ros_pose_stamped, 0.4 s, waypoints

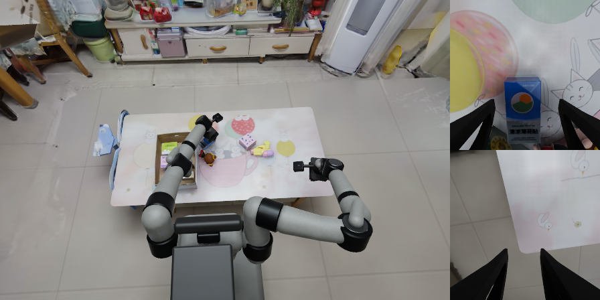R 269 -460 198, 1 0 -100, 99 -17 1, 35. L 591 9 67, 16 -20 -97, -77 -63 0, 69. Camera -135 -43 1296, 46 -2 -89, -5 -100 -1
right_pose: {position: {x: 0.2686, y: -0.4605, z: 0.1982}, orientation: {x: 0.764, y: 0.645, z: 0.001, w: 0.003}}
right_gripper: {position: 0.0351}
left_pose: {position: {x: 0.5915, y: 0.0094, z: 0.0666}, orientation: {x: 0.896, y: -0.425, z: 0.115, w: 0.056}}
left_gripper: {position: 0.0691}

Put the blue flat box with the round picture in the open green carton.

right_pose: {position: {x: 0.2687, y: -0.4603, z: 0.1982}, orientation: {x: 0.764, y: 0.646, z: 0.002, w: 0.003}}
right_gripper: {position: 0.0352}
left_pose: {position: {x: 0.5939, y: 0.0138, z: 0.0279}, orientation: {x: 0.894, y: -0.428, z: 0.130, w: 0.022}}
left_gripper: {position: 0.0700}
